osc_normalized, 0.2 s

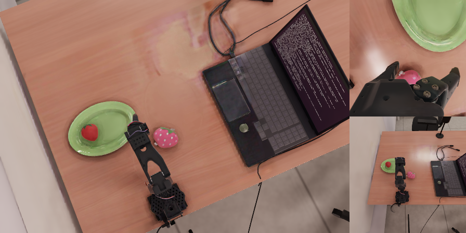R 186 -2 82, 4 1 -100, 94 -34 3, 74. Camera -96 15 1587, 19 -9 -98, -44 -90 0

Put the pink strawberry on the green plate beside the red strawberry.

[-0.154, -0.236, -0.010, 0.003, 0.015, -0.461, -0.31]
